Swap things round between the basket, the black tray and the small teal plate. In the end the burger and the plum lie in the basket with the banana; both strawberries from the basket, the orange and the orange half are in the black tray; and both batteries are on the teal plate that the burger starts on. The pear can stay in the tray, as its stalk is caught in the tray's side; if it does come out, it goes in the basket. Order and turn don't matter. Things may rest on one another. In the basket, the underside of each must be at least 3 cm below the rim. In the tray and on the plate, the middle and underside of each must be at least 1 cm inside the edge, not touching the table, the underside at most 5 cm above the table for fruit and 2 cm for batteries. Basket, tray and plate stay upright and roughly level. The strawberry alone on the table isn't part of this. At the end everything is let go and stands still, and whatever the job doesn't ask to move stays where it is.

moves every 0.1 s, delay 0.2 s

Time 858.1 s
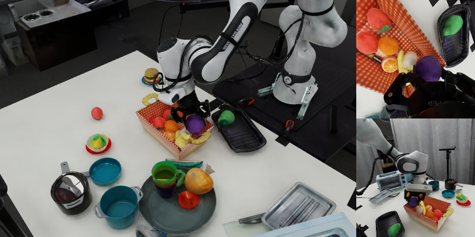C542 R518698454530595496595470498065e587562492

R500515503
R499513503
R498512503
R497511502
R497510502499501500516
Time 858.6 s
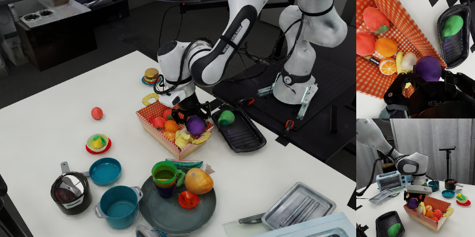C542 R519700454531595497595468498065e586563491

R498507502500500500516
R499504500500500500516
R498502499500500500509
R498502499
R498502500
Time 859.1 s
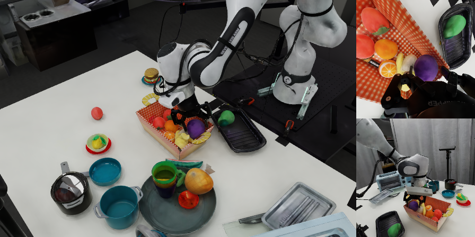C542 R519702455532595496595468497081e585564491

R498502500
R498502500
R498502500
R498502500
R498502500
R498502500
R498502499
R498501499
hold
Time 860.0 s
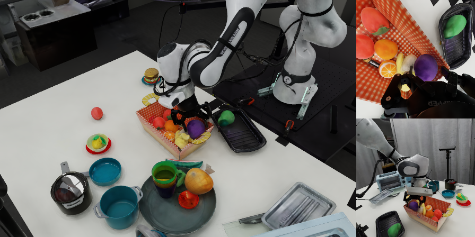C542 R519702455532595496595468497081e584564491

hold
R498499499
hold
hold
hold
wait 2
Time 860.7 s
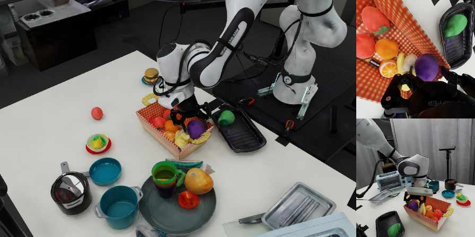C542 R518702454531595496595468497081e584564491

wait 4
R499486503500500499500
R496472505501500498500
R493460506501499498492
R490452508501499498492
R487458511502492502494
R486468514502486505500
R486479515502481507500
